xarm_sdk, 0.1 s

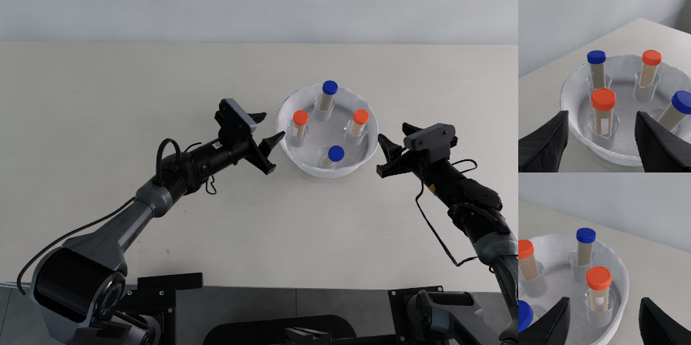R 335 -250 238, 85 30 -43, 33 -94 0, 53. L 375 2 234, 54 -75 -38, -81 -58 -1, 53. Camera 4 37 959, 35 -1 -94, -7 -100 -2
right.set_servo_cartesian([335.0, -250.3, 237.8, 179.7, -64.7, 19.8])
right.set_gripper_position(452)
left.set_servo_cartesian([374.8, 2.1, 233.9, -179.1, -67.9, -55.1])
left.set_gripper_position(455)

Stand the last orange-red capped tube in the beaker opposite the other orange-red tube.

finish()
